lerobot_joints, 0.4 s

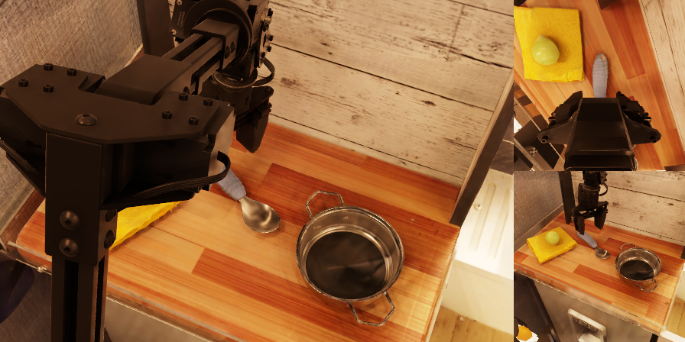R joints 10 31 2 6 67 -58, 350 75 53, -16 6 -99, 90 -41 -17, 44. Camera -6 -124 605, 51 24 -82, 42 -91 0
{"j1.pos": 10.3, "j2.pos": 30.8, "j3.pos": 2.1, "j4.pos": 5.9, "j5.pos": 67.1, "j6.pos": -57.9, "grip.pos": 91}

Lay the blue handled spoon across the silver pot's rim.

{"j1.pos": 10.3, "j2.pos": 32.8, "j3.pos": 4.6, "j4.pos": 6.4, "j5.pos": 62.6, "j6.pos": -58.5, "grip.pos": 69}
